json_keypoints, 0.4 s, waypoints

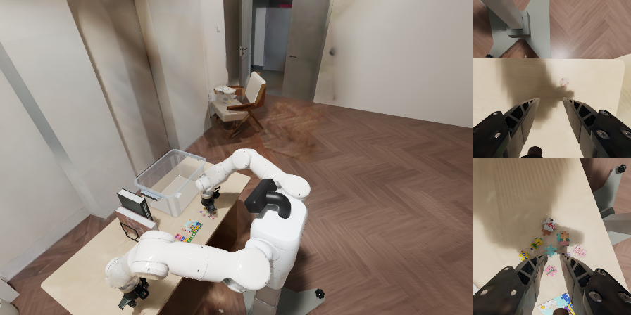R 491 -180 19, 0 0 -100, -92 40 0, 27. L 419 393 72, 0 0 -100, -11 99 0, 39. Camera -158 501 1169, 43 -67 -61, -84 -54 0
{"right": {"points": [491.3, -180.2, 138.8, 513.1, -189.1, 18.8, 469.7, -170.2, 18.8]}, "left": {"points": [419.7, 392.7, 191.8, 416.2, 422.1, 71.8, 422.5, 363.5, 71.8]}}

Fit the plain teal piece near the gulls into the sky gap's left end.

{"right": {"points": [492.2, -181.0, 131.1, 514.9, -190.1, 11.2, 470.5, -170.8, 11.1]}, "left": {"points": [419.7, 392.6, 191.8, 416.2, 422.4, 71.9, 422.6, 363.1, 71.8]}}
